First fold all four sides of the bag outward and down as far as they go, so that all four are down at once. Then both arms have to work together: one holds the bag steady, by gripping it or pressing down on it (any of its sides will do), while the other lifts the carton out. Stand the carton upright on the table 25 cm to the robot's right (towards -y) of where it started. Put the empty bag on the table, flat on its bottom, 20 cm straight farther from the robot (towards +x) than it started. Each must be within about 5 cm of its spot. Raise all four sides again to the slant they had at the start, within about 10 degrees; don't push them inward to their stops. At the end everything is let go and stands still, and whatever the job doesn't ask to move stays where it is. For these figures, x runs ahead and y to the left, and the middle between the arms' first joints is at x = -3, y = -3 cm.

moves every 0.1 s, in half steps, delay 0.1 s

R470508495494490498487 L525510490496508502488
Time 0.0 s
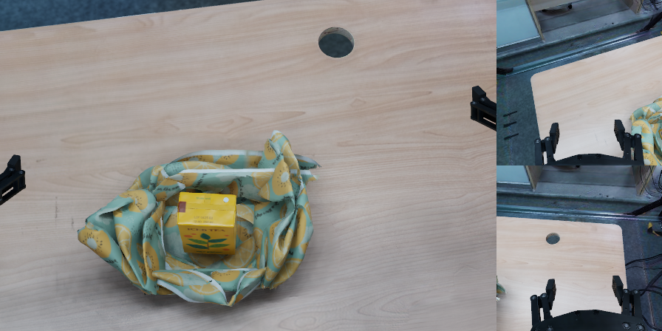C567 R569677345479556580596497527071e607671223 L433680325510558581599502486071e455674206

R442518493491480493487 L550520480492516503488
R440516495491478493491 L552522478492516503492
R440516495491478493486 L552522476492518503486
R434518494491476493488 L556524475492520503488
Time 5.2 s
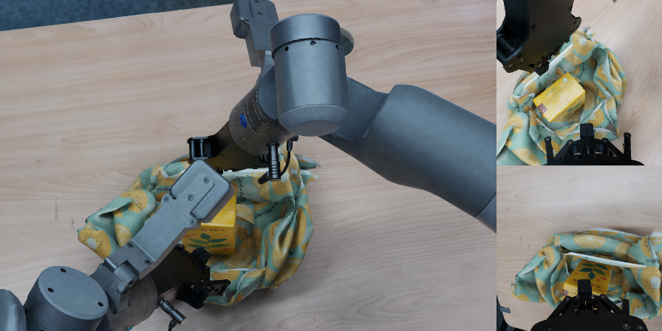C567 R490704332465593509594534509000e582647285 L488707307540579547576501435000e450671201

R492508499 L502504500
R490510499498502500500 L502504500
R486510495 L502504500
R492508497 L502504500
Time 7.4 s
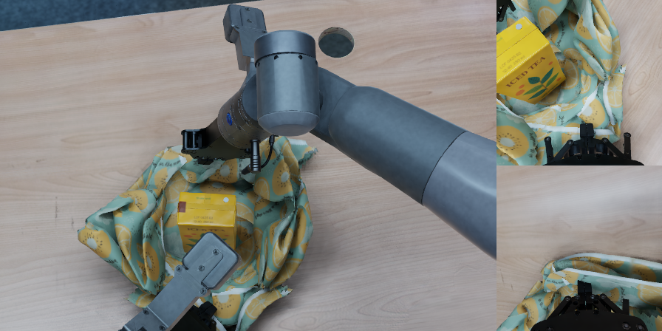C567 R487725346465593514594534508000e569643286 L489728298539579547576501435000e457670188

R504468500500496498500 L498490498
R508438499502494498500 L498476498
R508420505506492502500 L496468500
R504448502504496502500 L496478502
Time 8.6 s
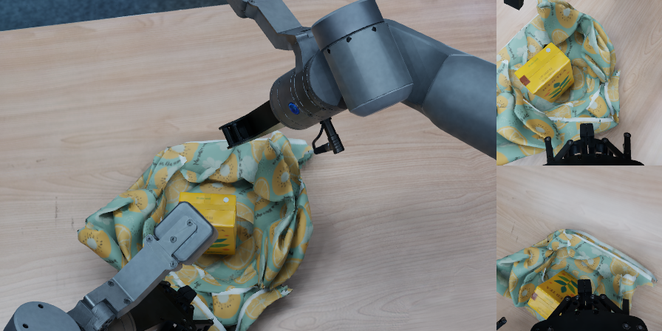C567 R498702342457589516580529553000e594637290 L484711299543580542571499430000e446668194

R525484484516466499500 L462462521502512502500
R521488484516466501500 L462464523500512502500
R517494483516464501500e540460507 L464470527500512504500e430464546
R515498483516466499500e533456509 L465474533500514504500e428458550
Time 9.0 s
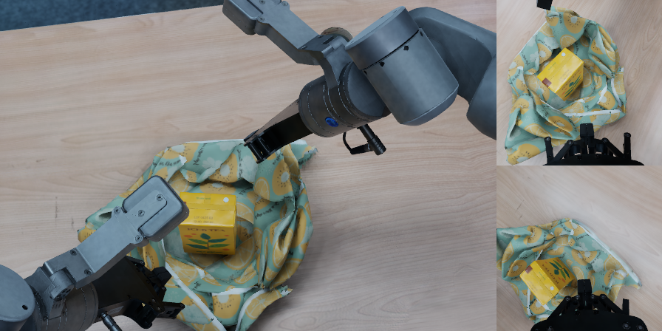C567 R502700339452587515563522575000e603633290 L477704302546580538564499423000e437665201

R515500485518466500500 L467488537499516506500
R511502483516466501500 L474494544500516502500
R511506483514468499500 L481500541500514502500e465470555
R509504487514474499500 L483502537500512502500e464466549
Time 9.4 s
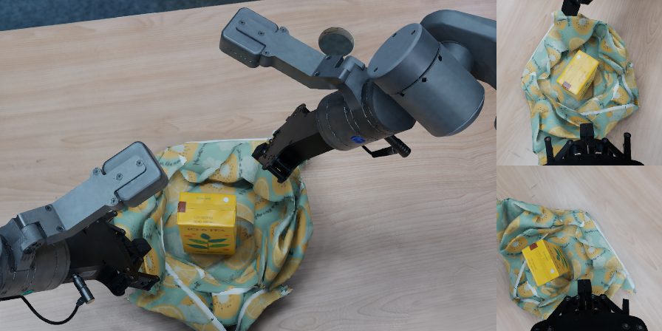C567 R504700335448585513542512590000e608626291 L472702309549581532555499417000e428659211

R507502489510478501500 L484504529500510504500
R504502494506488501500 L491500517
R504502498506492501500 L495500516500504500500e480478520
R502500494506490501500 L495502516500506500500e478472524
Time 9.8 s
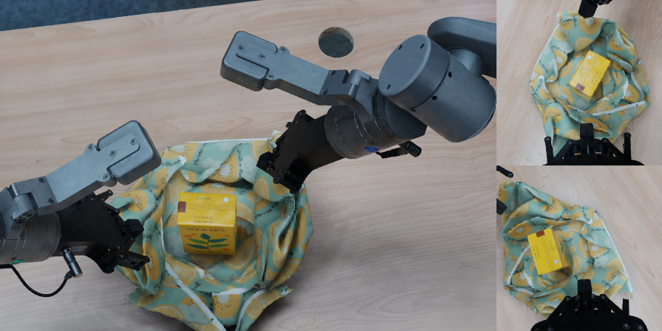C567 R505701333446584512530506595000e610623291 L471703314550582529550499414000e423655218

R504500494504488500500 L487502517500506504500
R502500496504488500500 L491500515
R504502496506490499500 L493500515500504500500
R504502496506492499500 L497500516500506500500e486478523
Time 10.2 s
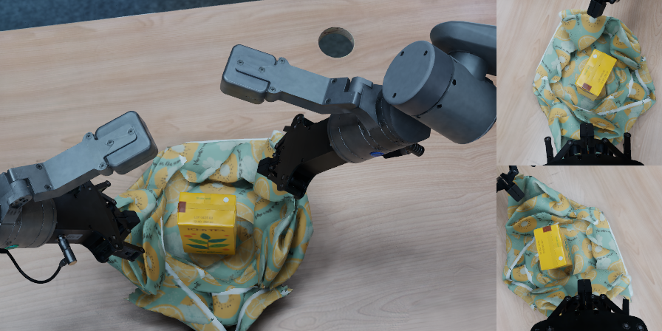C567 R506701332445583510522503598000e611622292 L469704317550582527547499412000e421652222

R502500496504494500500 L497500512e482474519
L492498505
L496498502
hold
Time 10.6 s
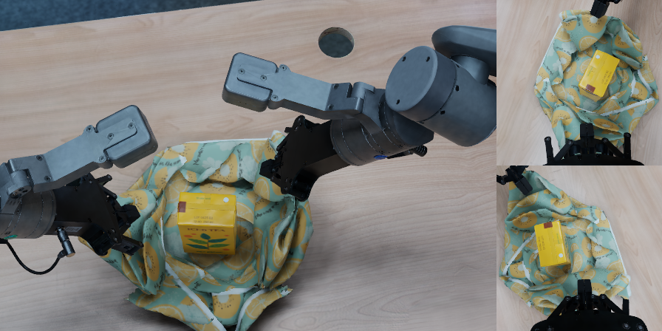C567 R506702332445583510519500598000e611622292 L469704318551582525545499411000e419649225

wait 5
R494526499500498500500 L510528501
R490554499 L520556500
R490558497498498500500 L524560496
R496554496 L516554495
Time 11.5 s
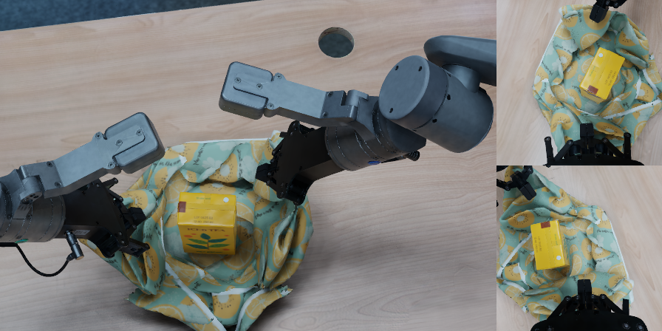C567 R505707332444583510517500599000e609623292 L470710319551582526546500411000e421651225

R500554500 L510554499
R520542498 L492542495
R538524497 L476524494
R548516502 L466516497e488488497
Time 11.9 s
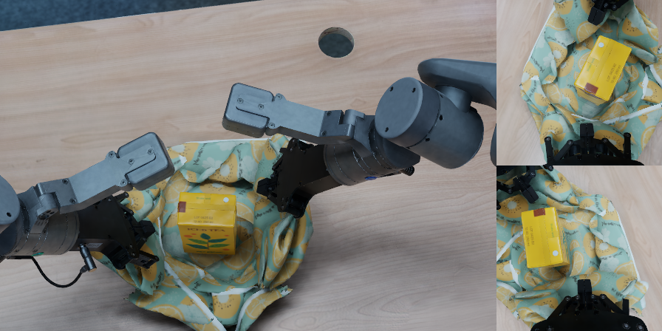C567 R507715332444582509517500599000e608627291 L471719319551582526545500411000e423653225

R544520500 L464518497e488486499
R540526499 L466522499
R540530499e519516484 L470526499
R538536501e515520483 L476528498
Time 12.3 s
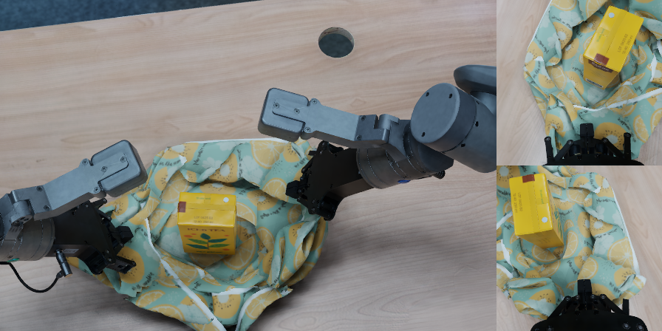C567 R515719332444583509516500599000e613627289 L464723318551582526545500411000e421652225

R532538503 L478530498
R518522502 L490520499
R508510499 L498508500
R500472498500500500519
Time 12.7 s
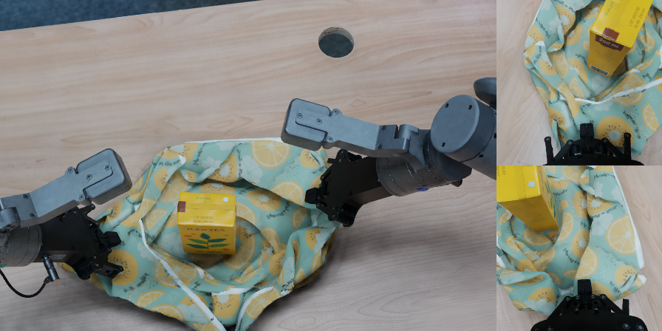C567 R520724332444583509517500599000e615629287 L460727318551582526545500411000e422652225

R496442498500498500519
R492432503500498500515
R478436496502494502532
R467440483502490502529
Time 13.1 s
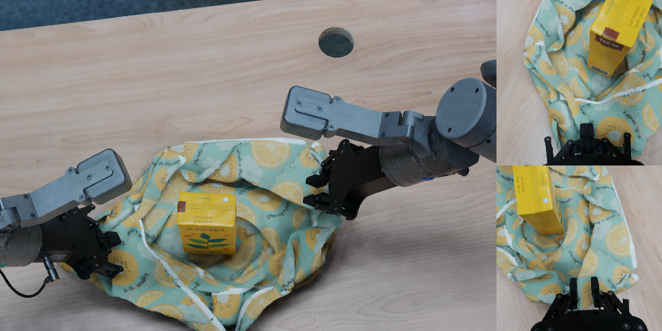C567 R519715331445583508515501599022e617625287 L460727318551582526545500411000e422652225

R465446481500488502520
R456454480500488502527
R448462478502488502523e479504510
R446466473502488504515e479508508 Le492492501
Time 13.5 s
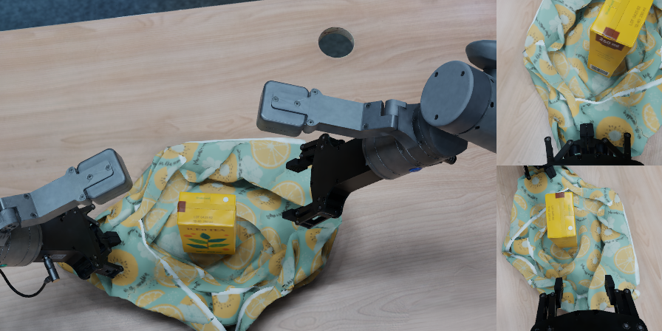C567 R512705327444583504507500600059e616622289 L460727318551582526545500411000e422652225

R467482483500494502500 Le492490501
R473496488 L498502496
R469500489 L498502498
R467498489
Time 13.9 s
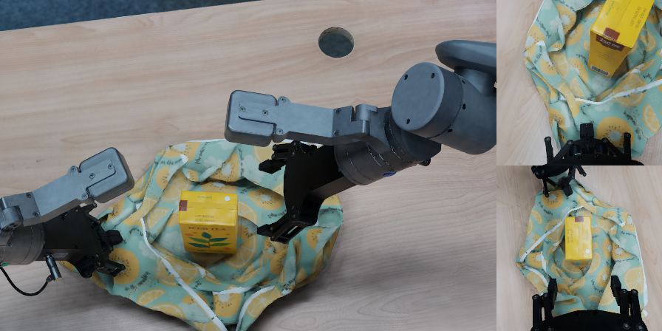C567 R505702324443582501503500600067e613623290 L461727319551582526545500411000e421651226

R477502492
R480502494
R484500495
R484500495
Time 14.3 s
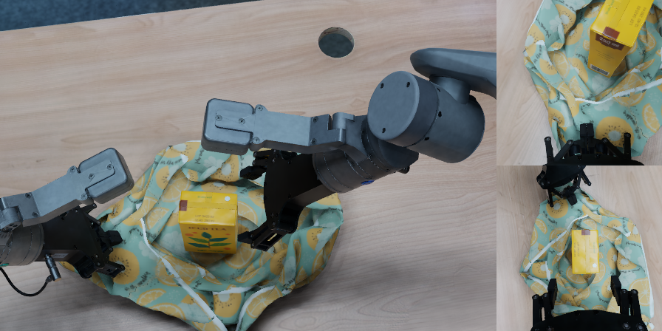C567 R501703322443582501502500600067e610624291 L461727319551582526545500411000e421651226

R484500497
R484500495
R488500497
R492500499
